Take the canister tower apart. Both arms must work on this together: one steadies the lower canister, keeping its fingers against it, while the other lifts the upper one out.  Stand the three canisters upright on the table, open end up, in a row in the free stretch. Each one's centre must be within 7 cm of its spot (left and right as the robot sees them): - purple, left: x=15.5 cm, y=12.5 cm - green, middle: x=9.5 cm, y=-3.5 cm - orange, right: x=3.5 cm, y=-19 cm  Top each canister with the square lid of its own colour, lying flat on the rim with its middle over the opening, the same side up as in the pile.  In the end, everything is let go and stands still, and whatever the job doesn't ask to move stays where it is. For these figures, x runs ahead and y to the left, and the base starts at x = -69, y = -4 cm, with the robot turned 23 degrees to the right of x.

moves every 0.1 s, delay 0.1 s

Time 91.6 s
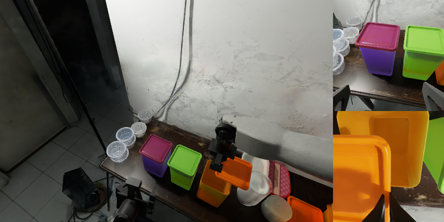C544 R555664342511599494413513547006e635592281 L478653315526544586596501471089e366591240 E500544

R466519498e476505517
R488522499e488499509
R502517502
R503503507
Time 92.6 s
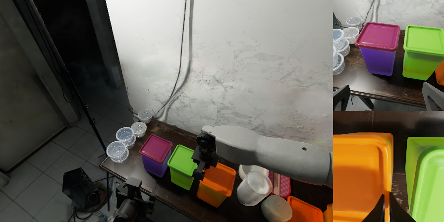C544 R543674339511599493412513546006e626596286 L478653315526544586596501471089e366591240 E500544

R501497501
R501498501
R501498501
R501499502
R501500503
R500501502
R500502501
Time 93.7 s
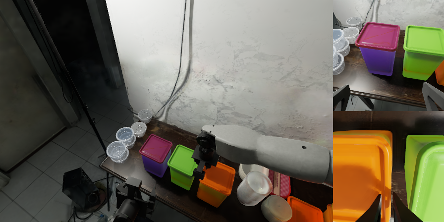C544 R543674341511599494412513546014e626595287 L478653315526544586596501471089e366591240 E500544

hold
hold
R500490499499501500507
R500480499499501500507
R501464500500500500509
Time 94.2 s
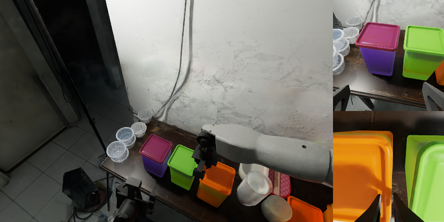C544 R543673340511599493412513546018e626594287 L478653315526544586596501471089e366591240 E500544

R502450501501500500505
R519453490502500500522
R532461479502500501520e539467483
R545475469500501500532e545469473
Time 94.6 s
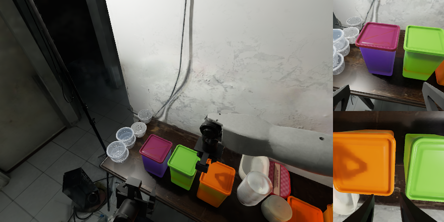C544 R544656338510599495411511545037e632587286 L478653315526544586596501471089e366591240 E500544

R549483467499502499522
R544485470500501499530
R539485470500501499519
R530488476500501500518
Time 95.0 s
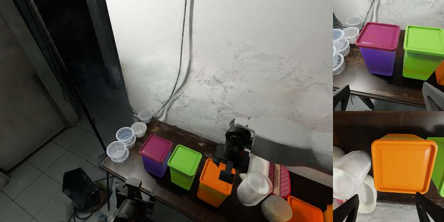C544 R561649325511599494412512546076e647579275 L478653315526544586596501471089e366591240 E500544

R523491483500500500509
R512495491500500500505
R504498497
hold
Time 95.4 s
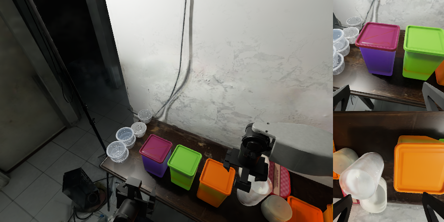C544 R569647319512599494412513547089e654575267 L478653315526543586596501471089e366591240 E500544

hold
hold
hold
hold
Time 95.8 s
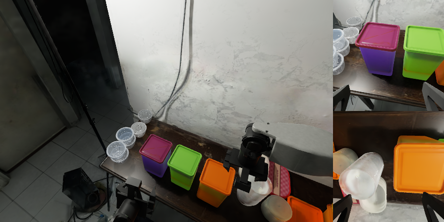C544 R569647319511599494412513547089e654575267 L478653315526543586596501471089e366591240 E500544

hold
hold
hold
hold
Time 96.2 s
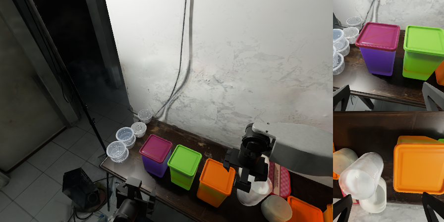C544 R569647319511599494412513546089e654575267 L478653315526543586596501471089e366591240 E500544

hold
hold
hold
hold
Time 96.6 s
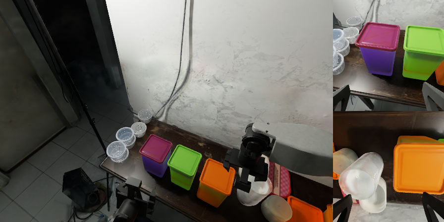C544 R569647319511599494412513546089e654575267 L478653315526543586596501471089e366591240 E500544

done
